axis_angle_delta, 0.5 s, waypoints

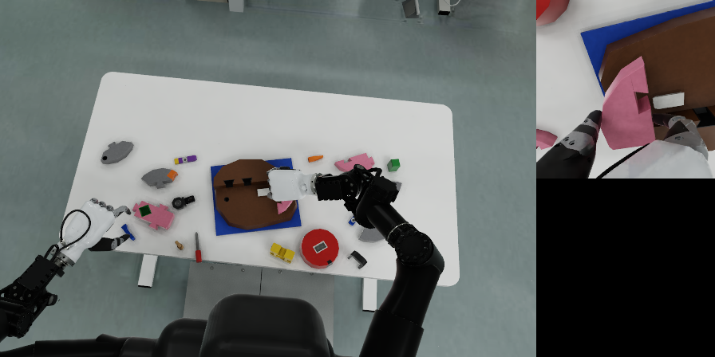R 452 -58 79, 22 -1 -98, 0 100 0, 51, tips 17 119 190, 20 186 204, -4 127 155, -24 136 149, -45 144 144. L 296 327 177, 26 -64 -72, 94 0 34, 46, tips 8 99 201, 6 178 215, 23 124 157, 41 135 149, 59 146 140. Camera 66 -23 1223, 34 1 -94, 9 -100 2

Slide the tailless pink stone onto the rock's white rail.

right position: 0.1 1.3 -3.0; rotation: -0.19 -0.98 -0.11 0.4; gripper: 0.5
left rotation: 0.71 -0.04 -0.71 0.1; gripper: 4.4; thumb: 0.0 0.0 0.0; index: 0.0 0.0 0.0
